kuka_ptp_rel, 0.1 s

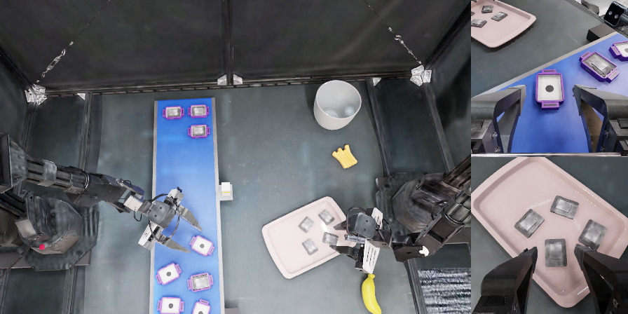R joints 57 -10 73 -77 46 146, -64 -244 35, 26 68 -68, 92 -38 -3, 41. L joints 14 2 63 -119 42 155, -53 118 68, -45 -73 -51, -85 53 0, 53. Camera -238 21 1019, 39 -2 -92, -6 -100 0

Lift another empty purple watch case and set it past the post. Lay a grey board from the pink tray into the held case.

R: PTP_REL {A1 0.22, A2 1.39, A3 0.10, A4 -1.25, A5 -0.21, A6 1.96}
R: GRIP(40.9)
L: PTP_REL {A1 -0.23, A2 1.41, A3 -0.18, A4 -1.44, A5 0.47, A6 1.62}
L: GRIP(53.2)
